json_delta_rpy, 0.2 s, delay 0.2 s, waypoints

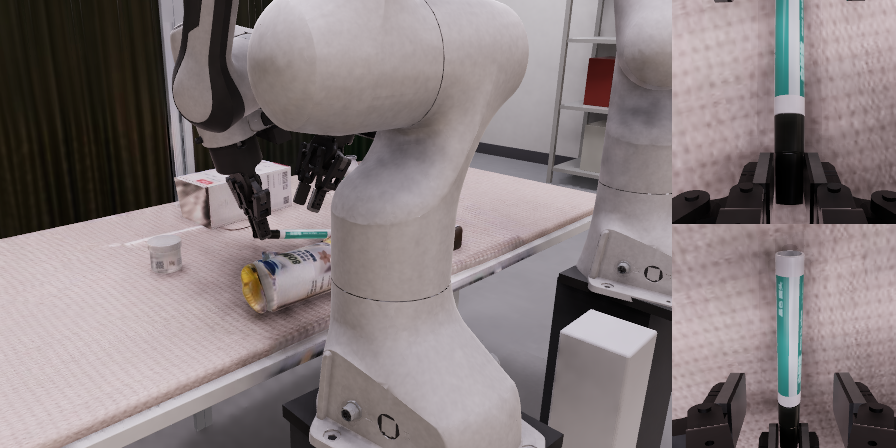R 422 21 83, 6 39 -92, -99 17 1, 42. L 437 110 50, -5 -26 -97, -98 18 0, 15. Camera -364 622 376, 72 -61 -32, -64 -76 0

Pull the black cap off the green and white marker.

{"right": {"position": {"x": 0.8, "y": -2.3, "z": -16.1}, "rotation": {"roll": 0.2, "pitch": -0.1, "yaw": 0.0}}, "left": {"position": {"x": 1.5, "y": -0.5, "z": -15.8}, "rotation": {"roll": 0.4, "pitch": -0.1, "yaw": 0.2}, "grip": 0.00}}
